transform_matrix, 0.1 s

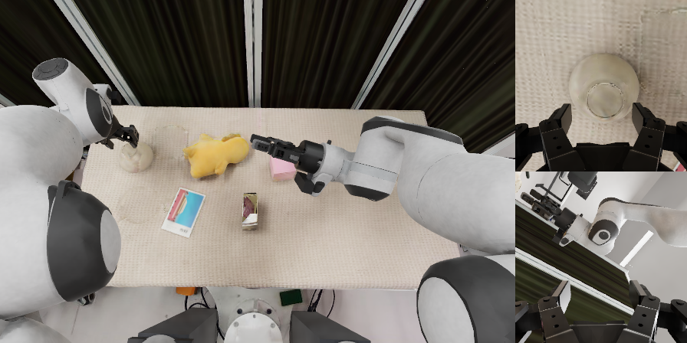R 521 12 288, 16 96 23, -61 -8 78, 62. L 593 429 100, -1 1 -100, 10 -100 -1, 62. Camera 220 7 871, 36 0 -93, 3 -100 1
right matrix: -0.774 -0.614 0.156 0.521 0.261 -0.085 0.962 0.012 -0.577 0.785 0.226 0.288; gripper: 0.062
left matrix: 0.995 0.098 -0.010 0.593 0.098 -0.995 0.006 0.429 -0.009 -0.007 -1.000 0.100; gripper: 0.062

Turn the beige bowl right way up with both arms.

right matrix: -0.774 -0.615 0.155 0.521 0.260 -0.085 0.962 0.012 -0.578 0.784 0.225 0.288
left matrix: 0.994 0.107 -0.006 0.592 0.107 -0.994 0.007 0.423 -0.005 -0.007 -1.000 0.090
